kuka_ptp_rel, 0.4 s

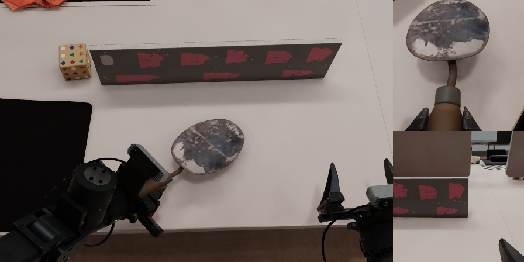R joints 6 2 2 1 2 1, 246 -286 163, 100 6 -1, 6 -100 -3, 87. L joints -38 72 31 3 7 6, 253 63 82, 50 -60 -63, -76 -65 2, 29. Camera 7 6 856, 41 -3 -91, -3 -100 1

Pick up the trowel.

L: PTP_REL {A1 -9.08, A2 -1.74, A3 -0.59, A4 -2.74, A5 -19.61, A6 -14.83}
L: GRIP(0.0)
